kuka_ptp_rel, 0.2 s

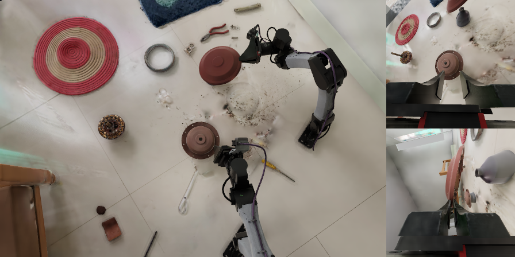R joints -23 117 57 53 -65 93, 460 -320 172, 73 68 -5, -14 8 -99, 7. L joints -43 74 49 -2 -3 21, 304 55 198, 69 -57 -44, -72 -60 -34, 43. Camera 298 264 1391, 12 -17 -98, -81 -59 0

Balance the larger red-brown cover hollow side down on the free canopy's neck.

R: PTP_REL {A1 0.12, A2 3.62, A3 -0.07, A4 4.37, A5 0.06, A6 0.48}
R: GRIP(0.0)
L: GRIP(43.5)
